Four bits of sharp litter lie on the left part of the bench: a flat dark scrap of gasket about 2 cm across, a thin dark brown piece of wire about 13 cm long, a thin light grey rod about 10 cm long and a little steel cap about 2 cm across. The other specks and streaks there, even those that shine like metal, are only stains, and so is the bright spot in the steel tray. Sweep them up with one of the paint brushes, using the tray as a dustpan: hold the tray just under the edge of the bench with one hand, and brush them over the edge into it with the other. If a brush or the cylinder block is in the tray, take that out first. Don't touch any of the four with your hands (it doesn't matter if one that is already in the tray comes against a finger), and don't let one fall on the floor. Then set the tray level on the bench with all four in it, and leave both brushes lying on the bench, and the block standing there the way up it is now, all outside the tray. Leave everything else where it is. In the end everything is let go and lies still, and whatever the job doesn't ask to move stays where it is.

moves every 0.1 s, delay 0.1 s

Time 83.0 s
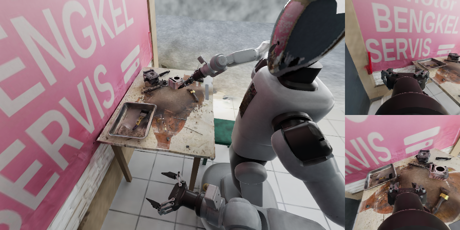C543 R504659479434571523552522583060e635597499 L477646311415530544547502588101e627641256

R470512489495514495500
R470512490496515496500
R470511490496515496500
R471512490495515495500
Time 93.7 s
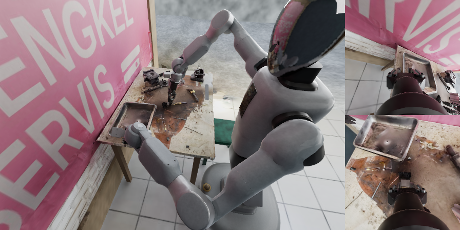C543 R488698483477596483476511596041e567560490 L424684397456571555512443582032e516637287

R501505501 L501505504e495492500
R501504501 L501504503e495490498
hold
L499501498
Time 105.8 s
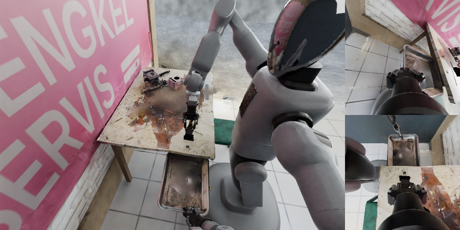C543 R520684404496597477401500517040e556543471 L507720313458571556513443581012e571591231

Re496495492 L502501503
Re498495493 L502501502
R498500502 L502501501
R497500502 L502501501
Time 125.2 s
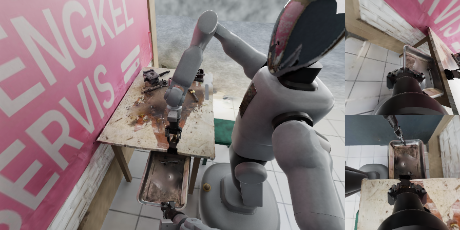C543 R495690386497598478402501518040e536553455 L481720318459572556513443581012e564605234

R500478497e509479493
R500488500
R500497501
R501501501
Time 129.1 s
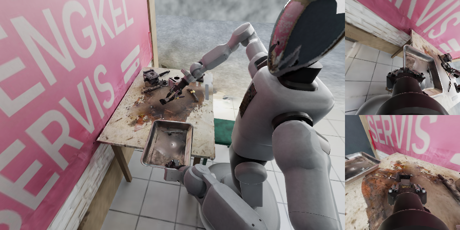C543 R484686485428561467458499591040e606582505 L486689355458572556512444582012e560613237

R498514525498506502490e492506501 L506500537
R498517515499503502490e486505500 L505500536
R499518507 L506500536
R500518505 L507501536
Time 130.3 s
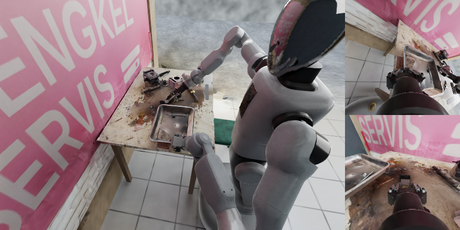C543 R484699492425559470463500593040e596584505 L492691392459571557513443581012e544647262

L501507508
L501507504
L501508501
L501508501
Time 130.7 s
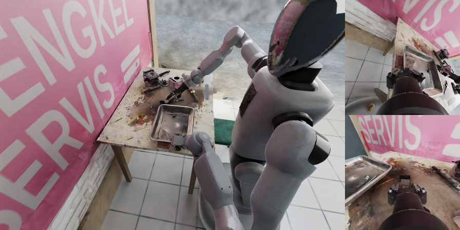C543 R484699492425559470463500593040e596584505 L492694394459571556513443581012e544649264

L500507501
L500506501
L501507501e506505501
L501507501e506505501
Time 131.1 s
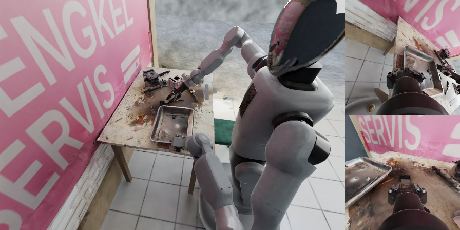C543 R483699492425559470463500593040e596584505 L492697394459572556513443581012e545649264

L501504501
hold
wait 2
R500500500499500500525 L500501500500501500521
R500500500499500500525 L500500500500501500521
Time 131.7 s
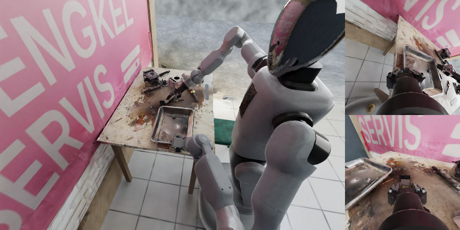C543 R483699493424558470464500593041e596584505 L492697395459571557513443581014e546650265

R501500499500500500521 L500501499500500500517
R501500499500500500507 L500502498499500500505
L501502498
L501502499
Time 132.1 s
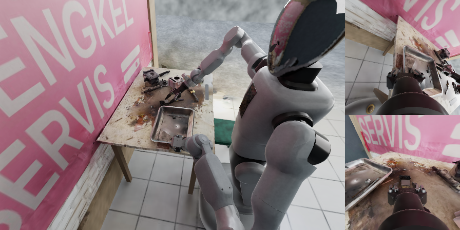C543 R483698492424558470463500593063e598584505 L492697395459571557513443581031e546650264

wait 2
R505487502 L499489491
R509473504 L497477483
R509464504 L494468480
R507462501 L496468481
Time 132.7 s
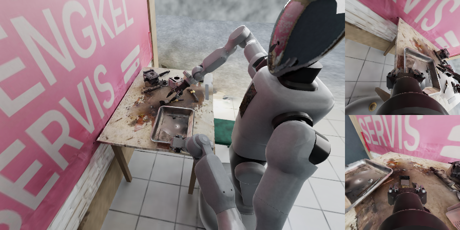C543 R488691495425560470463500593063e610588504 L491690389459572557513443581031e546645260

R506461501 L496469481
R505460502 L496469481
R499470501499501503500 L497481489e505493492
R495484500 L498493497e504502499
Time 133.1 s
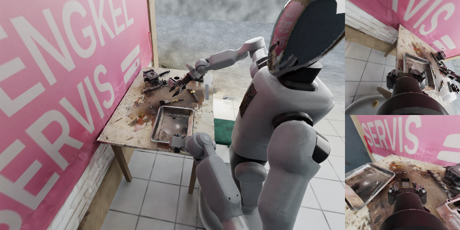C543 R491679496425559470464501593063e629600502 L489679382459571557513443581031e547639254

R498497499e498496501
hold
hold
hold
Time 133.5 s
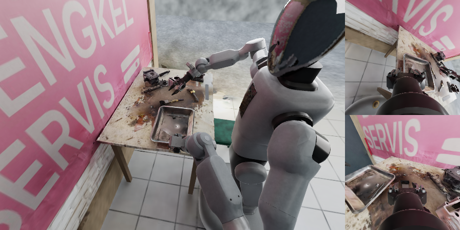C543 R491678495425559470464501593063e630601502 L490679382459571557513443581031e547640254

hold
hold
hold
hold
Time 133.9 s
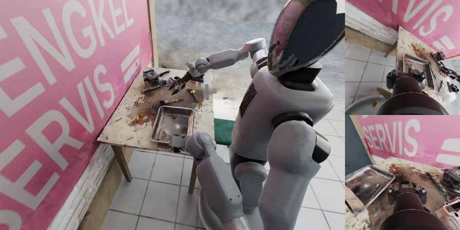C543 R491678495425559470464501593063e630601502 L490679382459571557513443581031e547640254

hold
hold
hold
hold
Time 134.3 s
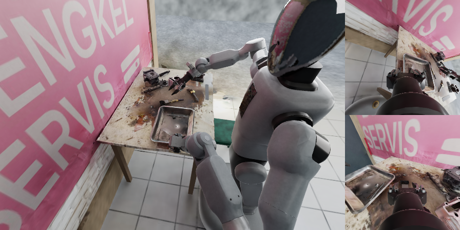C543 R490678495425559470464501593063e630601502 L490679382459571557513443581031e547640254

hold
hold
hold
hold
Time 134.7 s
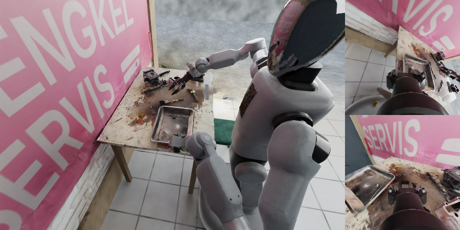C543 R490678495425559470464501593063e630601502 L490679382459571557513443581031e547640254

done
